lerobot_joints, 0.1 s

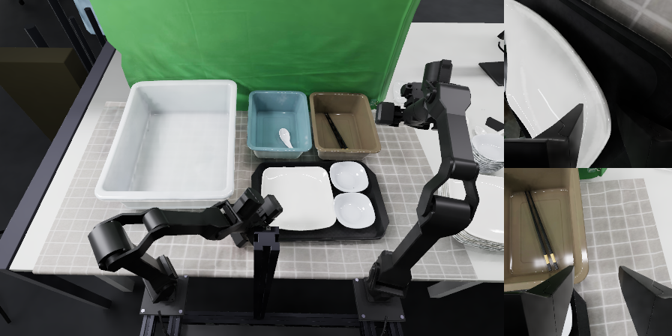R joints -13 101 104 -61 -2 -4, 425 -394 233, 52 -9 -85, -15 -99 1, 38. L joints -55 85 32 6 4 94, 193 1 31, 33 -60 -73, -35 64 -69, 28. Camera -176 49 863, 57 0 -82, 0 -100 0
{"right_j1.pos": -13.2, "right_j2.pos": 100.6, "right_j3.pos": 103.5, "right_j4.pos": -61.4, "right_j5.pos": -1.8, "right_j6.pos": -4.1, "right_grip.pos": 44, "left_j1.pos": -55.5, "left_j2.pos": 85.0, "left_j3.pos": 32.1, "left_j4.pos": 6.0, "left_j5.pos": 3.6, "left_j6.pos": 94.2, "left_grip.pos": 32}

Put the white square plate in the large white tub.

{"right_j1.pos": -13.2, "right_j2.pos": 100.6, "right_j3.pos": 103.5, "right_j4.pos": -61.4, "right_j5.pos": -1.8, "right_j6.pos": -4.1, "right_grip.pos": 44, "left_j1.pos": -55.2, "left_j2.pos": 86.4, "left_j3.pos": 32.5, "left_j4.pos": 6.8, "left_j5.pos": 4.2, "left_j6.pos": 94.6, "left_grip.pos": 33}
